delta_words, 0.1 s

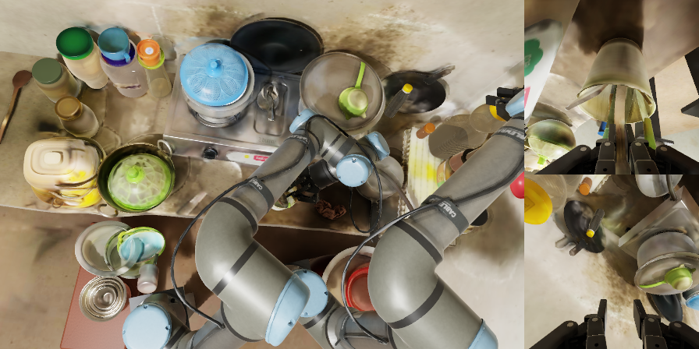R 622 702 406, -34 75 57, -83 5 -56, 33. L 192 1065 250, -63 73 -26, 49 11 -86, 12. Camera 1203, 11 96 27, 99 -11 0

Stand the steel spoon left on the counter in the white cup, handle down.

R right 0 close 1 L right 1 down 9 tipaway 0 close 12
